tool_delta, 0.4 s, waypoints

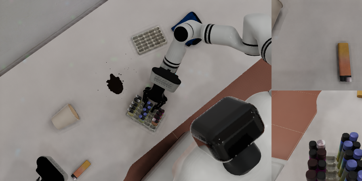R 51 1182 251, -33 76 -56, -86 0 51, 26. L -246 1141 -17, 18 97 19, 72 0 -70, 36. Camera 1203, 0 97 26, 100 0 0

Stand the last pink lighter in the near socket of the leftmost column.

R500500500500500500501 L533507536500530500501
